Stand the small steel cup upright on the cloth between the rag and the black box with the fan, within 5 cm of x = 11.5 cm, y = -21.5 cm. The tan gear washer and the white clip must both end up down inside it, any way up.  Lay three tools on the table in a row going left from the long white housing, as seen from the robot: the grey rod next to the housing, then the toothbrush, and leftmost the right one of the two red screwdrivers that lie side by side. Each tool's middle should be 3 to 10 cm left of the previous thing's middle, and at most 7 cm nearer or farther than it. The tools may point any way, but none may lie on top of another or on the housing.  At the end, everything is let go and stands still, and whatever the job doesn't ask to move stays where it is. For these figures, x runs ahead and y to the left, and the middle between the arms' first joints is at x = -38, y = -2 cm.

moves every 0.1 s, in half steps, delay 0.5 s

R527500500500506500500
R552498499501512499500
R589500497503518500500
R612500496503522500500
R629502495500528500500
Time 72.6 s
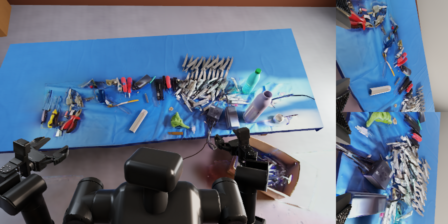C564 R571768355478558578596501527083e571754233 L381734332531556576592500462083e391744233

R630500499500528500500e521496513
R632504503497528500500e535494524
R636510504496528499500
R628516513492524500500
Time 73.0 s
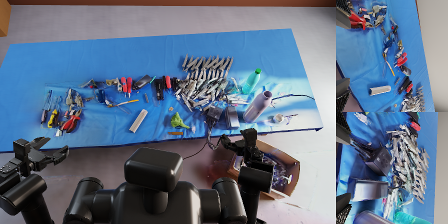C564 R586768354487558581599500516083e572753234 L381734332531556576592500462083e391744233

R628522519486524501500
R617522522485522502500
R602524524483518504500
R572522519486514504500
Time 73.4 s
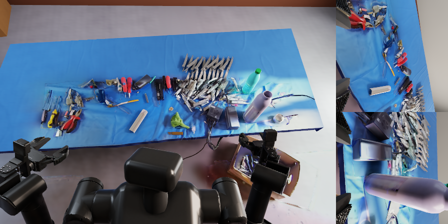C564 R612769355502559581600500497083e577752239 L381734332531556576592500462083e391744233

R550514513490510502500
R522510506494504500500
R510502504
hold
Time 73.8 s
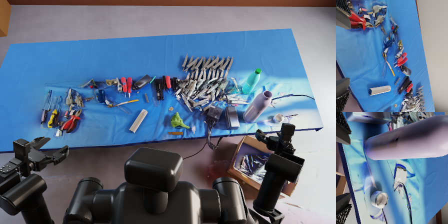C564 R635774358513567573598500482083e587750249 L381734332531556576592500462083e391744233

hold
hold
hold
R515508513
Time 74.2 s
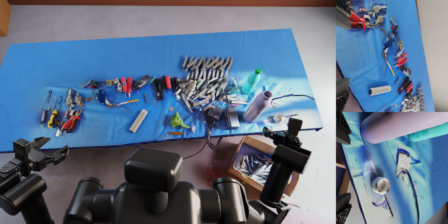C564 R641775360516571569598500479083e592747255 L381734332531556576592500462083e391744233

R528516525
R546526542
R557534554
R557536554
R551534548
R536526535
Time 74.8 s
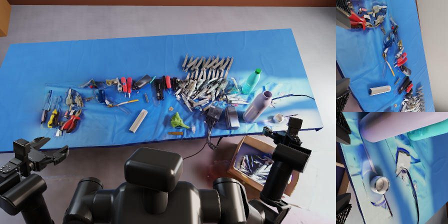C564 R644777363516571569598499478083e594746258 L381734332531556576592500462083e391744233

R525518526
R511510512
R504502504
R499500501
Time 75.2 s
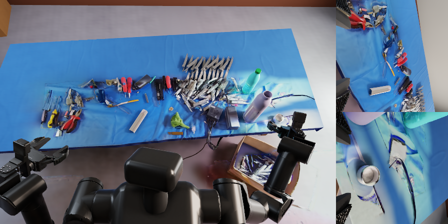C564 R656783373516570569598499478083e597742266 L381734332531556576592500462083e391744233

hold
hold
R501512514
R503522527
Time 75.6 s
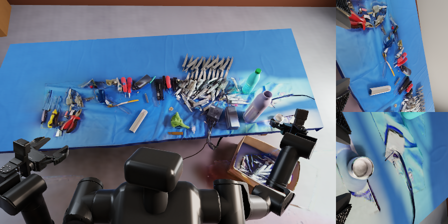C564 R659785376516571569598499478083e599740270 L381734332531556576592500462083e391744233

R504528525
R507524522
R507522519
R505520518
R503512511500500500460
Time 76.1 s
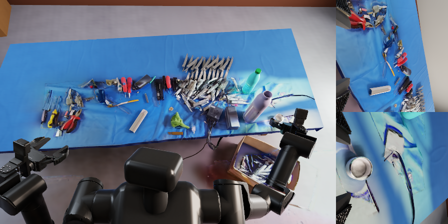C564 R659787379516571569598499479083e599740272 L381734332531556576592500462083e391744233

R502506504500500500460
R500500500500500500460
R500500500500500500460
R501500499500502500460
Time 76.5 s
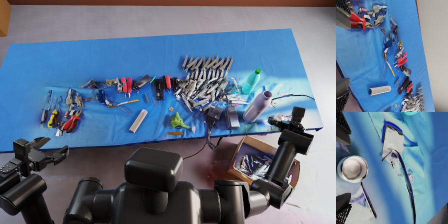C564 R660791383516571569598499479083e599739276 L381734332531556576592500462083e391744233

R501500499500502500460
R500500500500500500460
hold
hold
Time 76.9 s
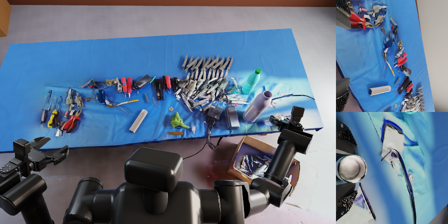C564 R660792383516571569598499479050e598739277 L381734332531556576592500462083e391744233

hold
hold
R498474490
R495446482
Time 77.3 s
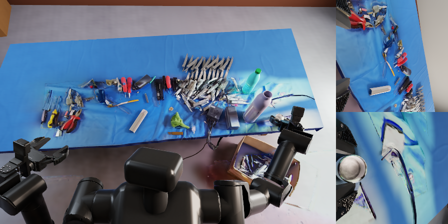C564 R660792383516571569598499478050e599739276 L381734332531556576592500462083e391744233

R471428458
R441428436
R414446422
R405452423
R389462441501496499490
R379466458501492499490
R367474483501488499490
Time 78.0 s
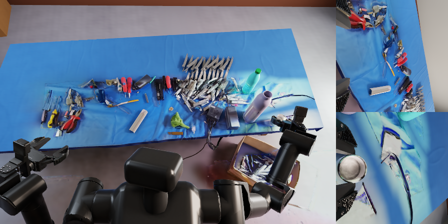C564 R656783377516571569598500478050e598740271 L381734332531556576592500462083e391744233

R367482496501486499490
R363486509503484500490
R370490507499488499490
R368488513497490497490e526482502
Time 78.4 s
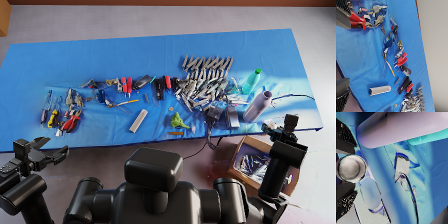C564 R632774362514571569598500481050e590748258 L381734332531556576592500462083e391744233

R344490521499486499490e508496521
R335494531499484499490
R341498542500484500490
R358502547500484500490
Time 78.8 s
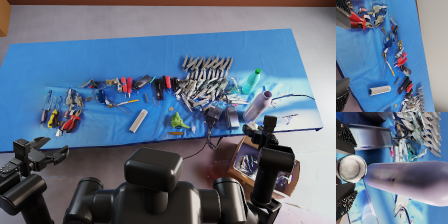C564 R608772363507570571599500490050e587751255 L381734332531556576592500462083e391744233

R369504546500486500490e472512564
R366504547499486501490e475506564
R366506544499486501490
R373522545499486501490
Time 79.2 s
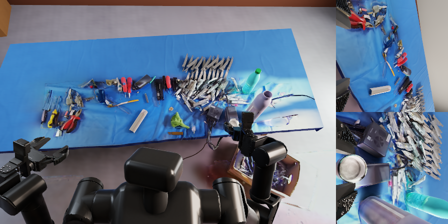C564 R578771369502570571600499498050e586751261 L381734332531556576592500462083e391744233

R380538543500488500490e481500539
R422566527499492501490e516492503
R464590513500494500490
R492578500
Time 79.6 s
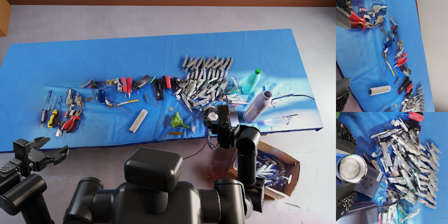C564 R553772378496571571600499507050e580754272 L381734332531556576592500462083e391744233

R490556493
R496532499
R501526499
R500516497
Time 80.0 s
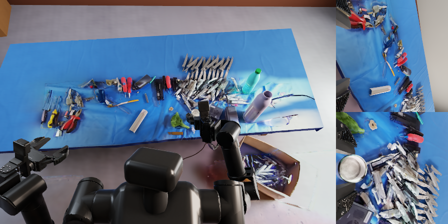C564 R538783386492569572599499512050e578754277 L381734332531556576592500462083e391744233

R501510499
R500506500497500500514
R501502499499500499513
R500500500500500500512
